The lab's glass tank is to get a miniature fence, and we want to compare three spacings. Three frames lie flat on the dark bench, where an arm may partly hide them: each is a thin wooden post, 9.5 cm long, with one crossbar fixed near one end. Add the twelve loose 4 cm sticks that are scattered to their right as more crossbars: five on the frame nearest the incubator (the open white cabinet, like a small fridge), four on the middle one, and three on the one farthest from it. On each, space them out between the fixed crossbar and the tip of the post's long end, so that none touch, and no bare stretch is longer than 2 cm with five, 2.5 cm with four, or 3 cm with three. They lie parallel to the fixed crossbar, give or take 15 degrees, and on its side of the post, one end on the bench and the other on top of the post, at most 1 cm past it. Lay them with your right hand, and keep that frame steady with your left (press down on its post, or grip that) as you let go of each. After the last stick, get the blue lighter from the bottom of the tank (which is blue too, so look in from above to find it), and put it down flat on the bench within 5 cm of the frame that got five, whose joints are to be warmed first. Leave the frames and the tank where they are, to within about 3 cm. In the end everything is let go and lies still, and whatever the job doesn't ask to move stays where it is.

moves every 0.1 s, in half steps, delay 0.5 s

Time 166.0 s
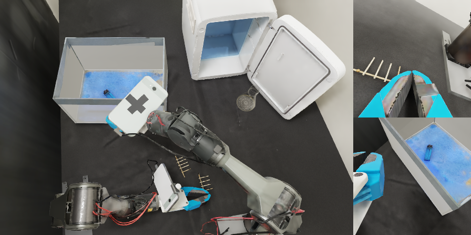C569 R449672319433562541561515578007 L531735264590541516533460415000

R474480519504504509500 L507484500
R474480519504504509500 L504492499
R482484516503504508500 L504496499
R486486515505504507500
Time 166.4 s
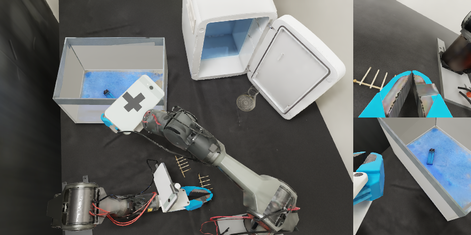C569 R445671320431559541562519576007 L533728265593534516530458414000

R489486515505502507500
R490486514505502507500
R490488514505502507500
R489488513503502505500
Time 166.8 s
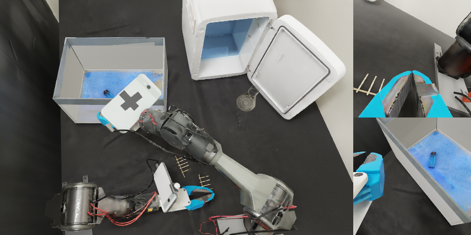C569 R442670321430558542562521575007 L534726265593532516530458414000

R493492510
R497498507
R498498504
R500496503
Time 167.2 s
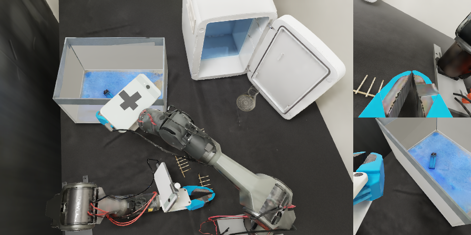C569 R442669322430556543563521575007 L534726265593532516529458414000

hold
hold
hold
hold
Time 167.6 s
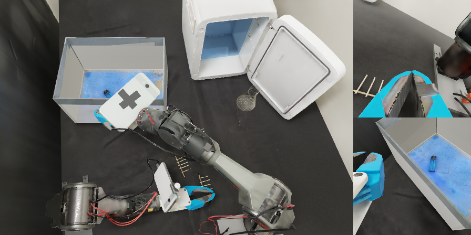C569 R441669323429556544563521575007 L534726265593532516529458414000

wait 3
R526512499497502495500
R550522499493506493500
R575532496487510489505
R593536496484514487505
R590536495482514488500
R591536494482514488500
R593540493484514487500
R589540491485512489500
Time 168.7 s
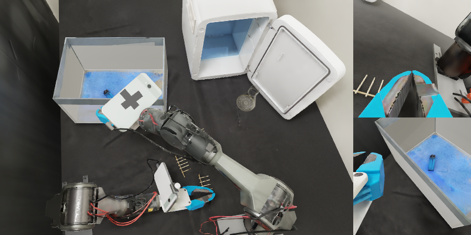C569 R445670322431558544565521573009 L534726265593532516529458414000

R591540490485512489507
R592542488485514489507
R587540487483514490500
R586540486483514490505
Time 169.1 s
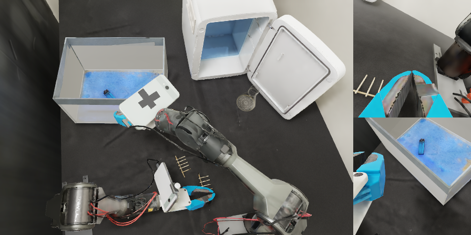C569 R459674322438565544571523566011 L534726265593532516529458414000

R588542486483514490500
R584542484483514490500
R584542484483516490500
R586544483483516490500
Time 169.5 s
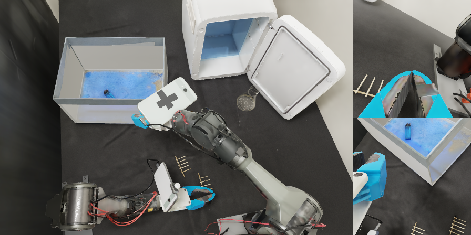C569 R472679322445571544577523559018 L534726265593532516529458414000

R584542484483516490500
R588546486485516489507
R590546485485516489507
R586546486485516489500
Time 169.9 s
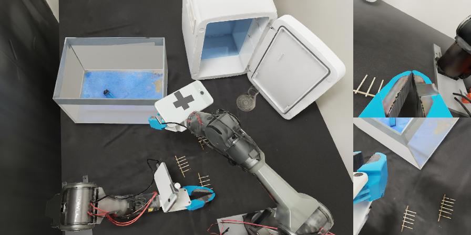C569 R485684322452576544583523551022 L534726265593532516529458414000

R587546485485516489500
R590546485485516489500
R587544485485516489500
R588546482485516489500 L501490519500496500500
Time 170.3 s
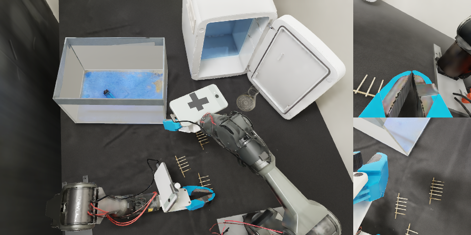C569 R499690321460581543589522541029 L534726265593532516529458414000

R590548478486516488500 L503478535497492500500
R587546477486516488500 L502472545496490501500
R586546476486514488500 L503460557496488501500
R587546475485516489500 L502456565494486502500
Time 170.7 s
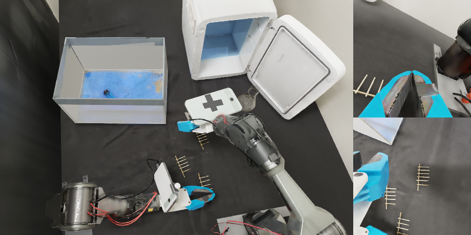C569 R512695321468585541593521530029 L534726265593532516530458414000

R586544473485514489500 L501454568494484502500
R587546470484514487500 L498454570493484500500
R587546467484514487500 L497452571493484500500
R584544467485516489500 L495454572492484503500
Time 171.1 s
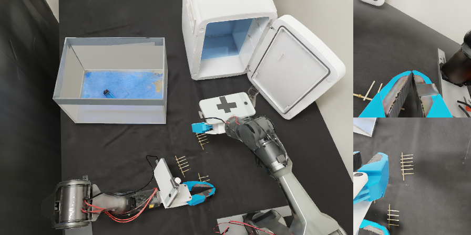C569 R524701320476589539596517520029 L535721273592533522535456417000

R585544464485516489500 L494450571492486503500
R584544463485516489500 L493450569492486503500
R583542461485514489500 L491452567494486502500
R578540462485514489500 L489450567494486502500
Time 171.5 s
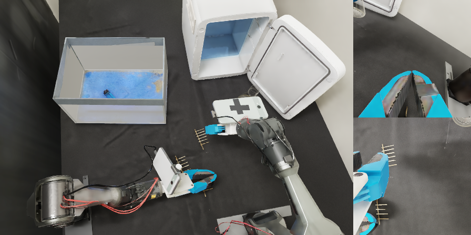C569 R537706318484592536599513509029 L535714285589534529543453423000

R573538461486512490500 L486448566494486502500
R567536463486512490500 L485448565494486502500
R557532462487508492500 L482446564494484502500
R549526465488508494500 L479446564494484502500
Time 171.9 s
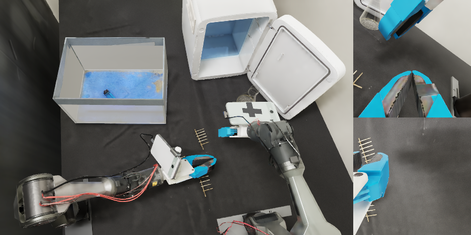C569 R548711316491594533600509500029 L534707295587537534549451428000

R543524467489506495500 L478446562494484502500
R534522468489504495500 L473446566491484501500
R530520469491504494500 L472444564492484503500
R525518470492502496500 L470446561491484501500
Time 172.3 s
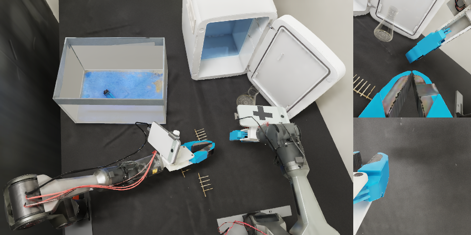C569 R560715313498596529599505491029 L531698308582539541556449435000

R522518472490502497500 L467446558494484502500
R520516476492502499500 L464446557494484502500
R517514476493502497500 L463446555494484502500
R514516475493500497500 L459446556494482502514
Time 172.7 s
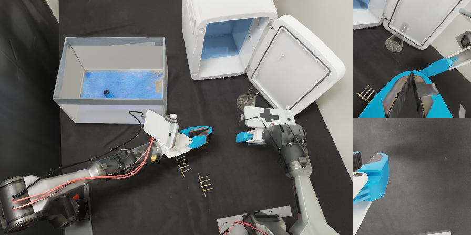C569 R564717312501596528599502488029 L528690318578541546562448442000

R513516476492500499500 L455446554492482503509
R511512480493500497500 L454448552492482503505
R511510480494500499500 L448452551493482505506
R509512481494500499500 L445456551493482505508
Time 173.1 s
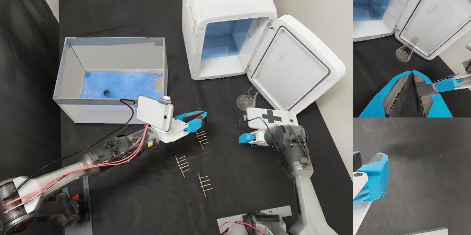C569 R567718311503596527599501485029 L523682328573544552568447449000

R508512480494500499500 L441460549493482505505
R506512481494500499500 L437466550491480504510
R506512481494500499500 L434472549489478505509
R507510483 L433478547489478505505
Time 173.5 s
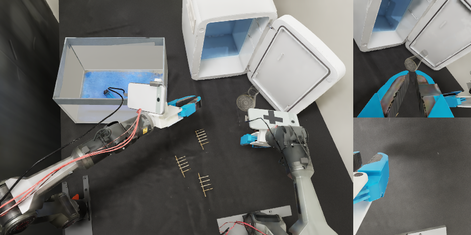C569 R568719310504597526599500485029 L516673337567547557574447458011

R507510483 L430494547489478508509
R507510483 L429510548487478509509
R507510483 L429522548484478509505
R504508485 L430534547483478510509
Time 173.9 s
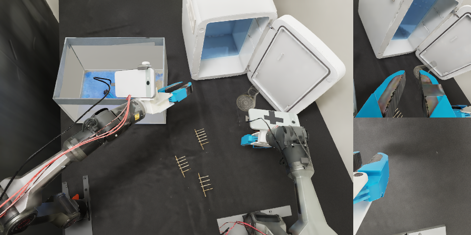C569 R568719310504597525599500484029 L506667346559551563579447469024

R502504489 L431542544483478510508
R501502492 L434544542484480509500
R503502493 L433550540483480510509
R502502496 L435554539483480510508
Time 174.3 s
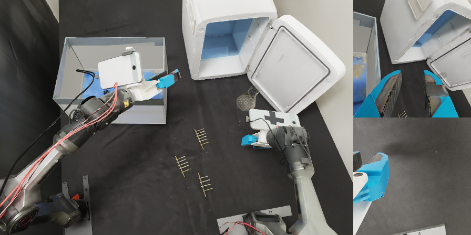C569 R569720309504597524599500484029 L494664354548557567584449483033

R502502496 L438554537481480508500
R500502497 L437558535481480508508
L434560535480480509508
R500502497497502500500 L435558534481480511505
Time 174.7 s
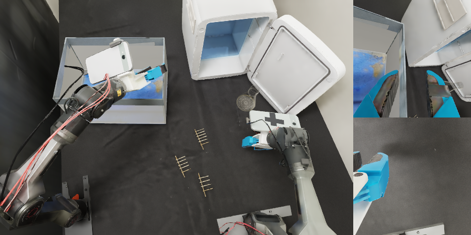C569 R570720308504597524599500484029 L481670362536565567588452499047

L436560531481480511500
L436562531480480509500
L436560531480482509500
L435564526478482511500
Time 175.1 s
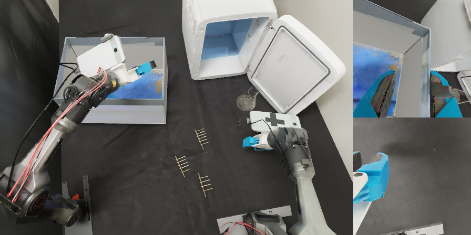C569 R570720308504597524599499484029 L470678368525573564589457514056

R500502503 L436568521476482512500
R501500502 L438570517476482512500
L441576507476482512500
R502498503 L443580499476482512500
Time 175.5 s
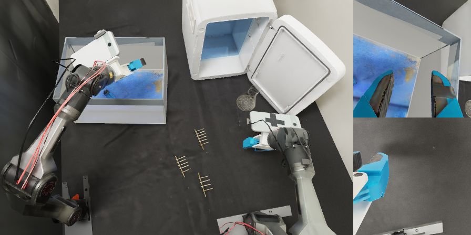C569 R570720307505597523599499484029 L461685373516579559589463526057

L445580495475484510500
R501500502 L447582488475484510500
L451584483475486510500
R503500500 L455582478477486509500
